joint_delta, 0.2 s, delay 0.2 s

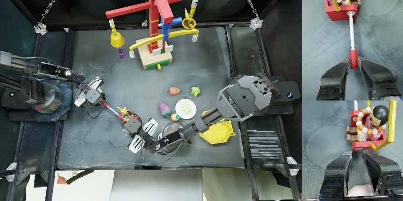R joints 28 41 -8 -55 53 103, -140 80 31, 45 54 -71, 76 -65 0, 17. L joints 14 -13 68 -65 25 111, -21 217 35, -31 -46 -83, -77 63 -6, 13. Camera -257 -3 828, 29 0 -96, -2 -100 0

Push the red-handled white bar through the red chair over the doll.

R498499500499500500499 L488504496501495489487
